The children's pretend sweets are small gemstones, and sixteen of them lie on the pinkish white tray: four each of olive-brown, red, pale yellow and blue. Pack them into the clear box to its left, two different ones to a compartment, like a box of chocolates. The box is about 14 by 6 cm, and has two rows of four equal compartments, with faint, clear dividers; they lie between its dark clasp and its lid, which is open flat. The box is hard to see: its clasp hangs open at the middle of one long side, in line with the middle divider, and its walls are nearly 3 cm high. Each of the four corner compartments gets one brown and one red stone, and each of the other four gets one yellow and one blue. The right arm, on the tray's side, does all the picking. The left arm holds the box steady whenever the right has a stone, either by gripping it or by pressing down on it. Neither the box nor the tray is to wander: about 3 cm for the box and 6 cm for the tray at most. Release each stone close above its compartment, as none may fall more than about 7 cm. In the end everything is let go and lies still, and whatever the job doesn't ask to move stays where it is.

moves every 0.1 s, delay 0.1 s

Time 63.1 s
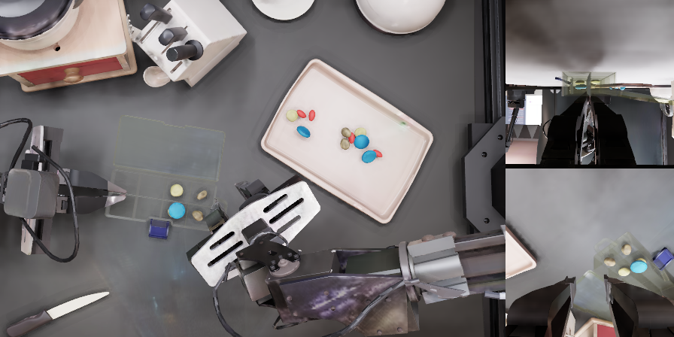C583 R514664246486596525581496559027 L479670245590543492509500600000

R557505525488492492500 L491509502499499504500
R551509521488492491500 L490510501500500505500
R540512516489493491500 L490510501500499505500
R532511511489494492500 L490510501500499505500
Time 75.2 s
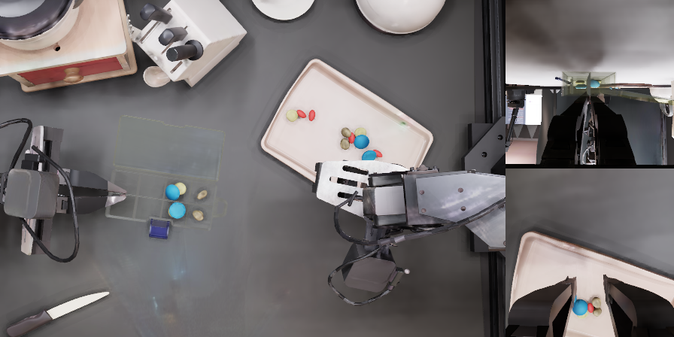C583 R553670249499600501598501481026 L479670245590543492509500600000

R505504502 L490510501500500505500
R504504502 L490510501500500504500
R504503501 L491510501499500504500
R504504501 L491510502499499505500
R504503501 L491510501500499505500
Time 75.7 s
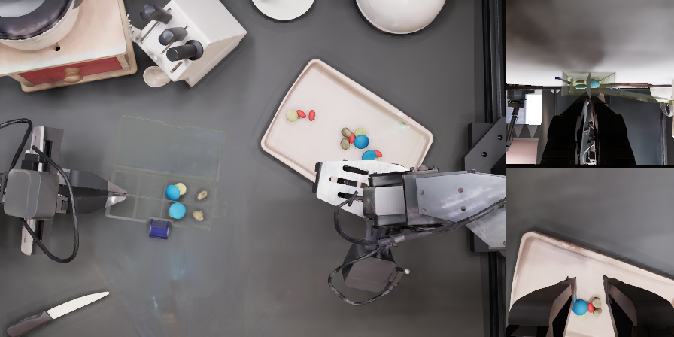C583 R553670249499600501598501481026 L479670245590543492509500600000

R504504501 L491509502500499504500
R505504501 L491510502499499504500
R504504501 L491510502499499504500
R505504501 L491510501499499505500
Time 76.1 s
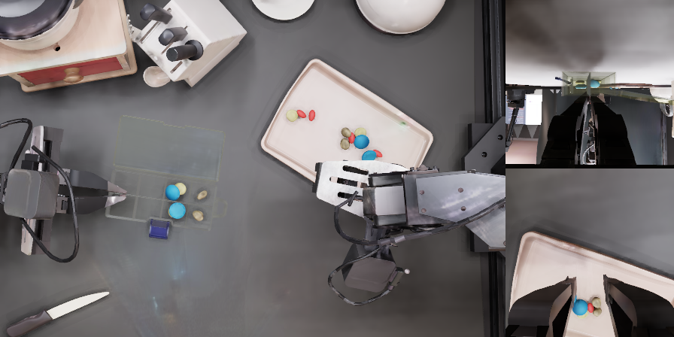C583 R554670249499600501598501481026 L479670245590543492509500600000

R505504502 L490510501500499505500
R505505508499510498500 L491510501500499505500
R505506515499518498500 L491510501499499504500
R504507526499526498500 L491510502499500504500
